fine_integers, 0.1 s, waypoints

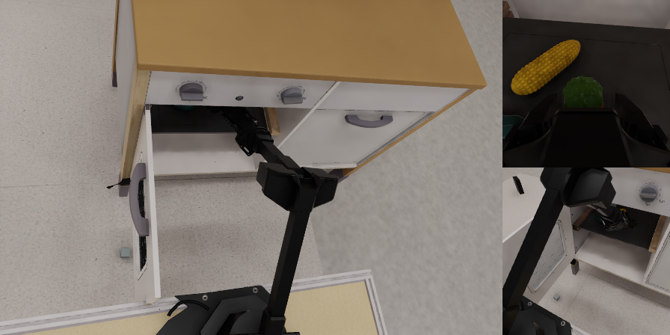R 526 -38 352, 81 11 -57, 13 -99 0, 55. Camera 40 242 1112, 35 -37 -86, -16 -93 34
52645,-3755,35174,-27281,-1759,-14174,5480

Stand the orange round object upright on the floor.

52917,-3086,35141,-27207,-2018,-14150,0
